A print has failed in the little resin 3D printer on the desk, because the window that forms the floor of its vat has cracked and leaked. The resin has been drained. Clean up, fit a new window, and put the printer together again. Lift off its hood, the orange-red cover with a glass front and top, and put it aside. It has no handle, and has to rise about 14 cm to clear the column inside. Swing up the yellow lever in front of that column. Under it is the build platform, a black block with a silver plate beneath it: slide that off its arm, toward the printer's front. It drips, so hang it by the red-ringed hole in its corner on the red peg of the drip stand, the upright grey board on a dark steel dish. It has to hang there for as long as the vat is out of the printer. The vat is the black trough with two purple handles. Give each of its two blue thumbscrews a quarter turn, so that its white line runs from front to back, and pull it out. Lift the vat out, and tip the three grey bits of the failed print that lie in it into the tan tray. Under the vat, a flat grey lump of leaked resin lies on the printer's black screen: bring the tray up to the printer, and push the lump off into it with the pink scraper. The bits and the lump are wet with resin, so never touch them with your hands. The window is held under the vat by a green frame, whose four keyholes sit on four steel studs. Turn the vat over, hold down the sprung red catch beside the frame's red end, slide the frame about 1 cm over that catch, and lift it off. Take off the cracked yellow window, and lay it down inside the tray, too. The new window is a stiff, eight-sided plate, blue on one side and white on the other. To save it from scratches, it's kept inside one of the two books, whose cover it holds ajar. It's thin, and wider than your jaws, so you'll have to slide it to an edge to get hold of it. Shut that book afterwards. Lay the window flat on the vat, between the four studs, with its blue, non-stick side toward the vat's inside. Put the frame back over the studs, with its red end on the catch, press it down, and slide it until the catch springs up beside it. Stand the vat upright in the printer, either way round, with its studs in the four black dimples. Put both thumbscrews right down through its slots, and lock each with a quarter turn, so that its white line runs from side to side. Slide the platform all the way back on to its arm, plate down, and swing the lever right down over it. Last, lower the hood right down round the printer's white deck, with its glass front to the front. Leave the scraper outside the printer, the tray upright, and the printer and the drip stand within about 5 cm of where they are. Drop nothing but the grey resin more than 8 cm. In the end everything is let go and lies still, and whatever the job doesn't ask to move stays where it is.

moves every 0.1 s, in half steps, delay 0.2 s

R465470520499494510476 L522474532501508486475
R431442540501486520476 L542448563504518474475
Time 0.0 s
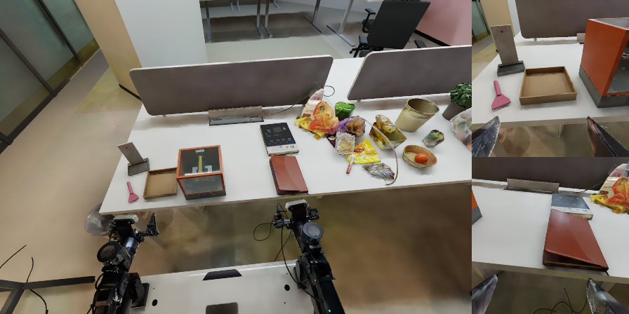C550 R549684337487525596599496515087 L404677325497518598600502503088

R425422547508488527486 L544422569514518471486
R437426544512492527500 L538418561518514473500
R443442538506492524500 L535434552512514475500
R460458527505496518500 L524456536509510483500
R456462527505494518500 L526456534509510483500
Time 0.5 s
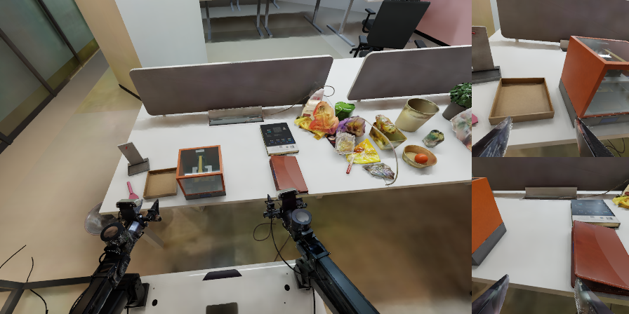C550 R534674345473525593596511525063 L413668339512518598598483491064

R448468533503492520500 L529452540507512480500
R435460538505488522500 L535442548509514479500
R452468527507492518500 L526456534507510482500
R452466527507492520500 L526464534507510482500
R442466532505490522500 L529468542505512480500
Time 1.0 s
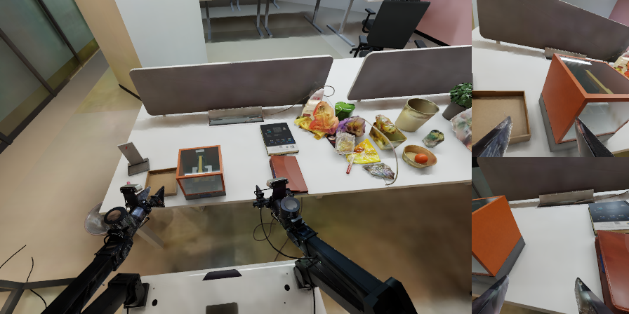C550 R522669352464521591592522531063 L419660348522514597594470482064

R432462536504486524500 L535464548507514478500
R450468523505490518500 L524468534507510482500
R452470523503490518500 L524478532507510482500
R442470530503488520500 L529488540507512480500
R432466536502486524500 L535490546508516476500
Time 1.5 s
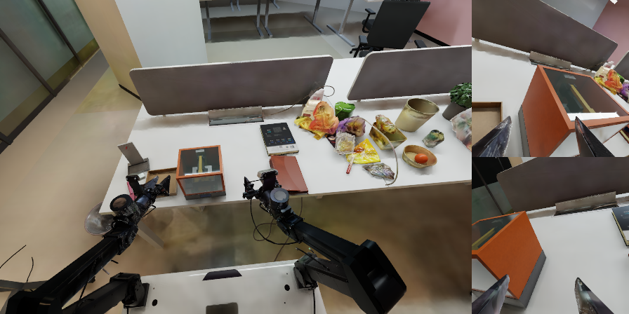C550 R510665359456516588586534537063 L425657357531509595587458475064

R450470523505490518500 L524484532509512483500
R450476523505490518500 L526492532509512483500
R440480530503488522500 L531504542509512481500
R432480532502486524500 L533512544507514478500
R451480521503490518500 L524498532509510483500
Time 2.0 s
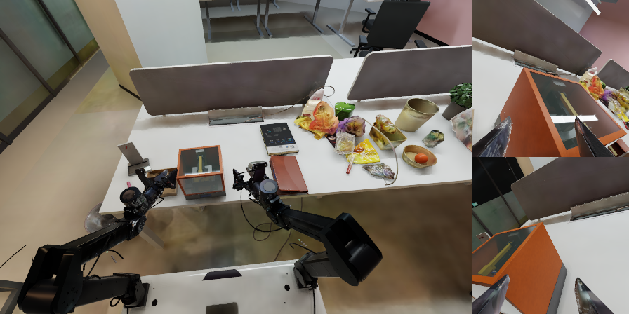C550 R497662367447509584577546544063 L432661367541503591577446467064

R459486517503490516500 L511486513509506491500
R463490518503492514500 L504484502506502496500
R463494516503492514500 L502488500
R469490512503492512500 L500490500
R473490508503494510500 L500490500
